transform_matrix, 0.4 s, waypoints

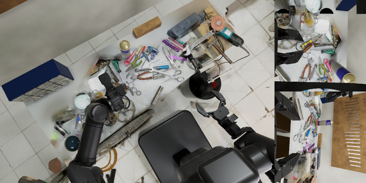R 268 -241 155, 95 13 -28, 15 -99 3, 108. L 541 171 183, 24 -9 -97, -4 -100 8, 35. Camera 397 134 1110, 8 -5 -100, -49 -87 0
right matrix: 0.272 0.148 0.951 0.268 0.066 -0.989 0.135 -0.241 0.960 0.026 -0.278 0.155; gripper: 0.108
left matrix: 0.969 -0.043 0.244 0.541 -0.022 -0.996 -0.088 0.171 0.247 0.080 -0.966 0.183; gripper: 0.035

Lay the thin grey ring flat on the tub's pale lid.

left matrix: 0.870 0.368 0.327 0.564 0.414 -0.907 -0.079 0.233 0.268 0.205 -0.942 0.225; gripper: 0.031
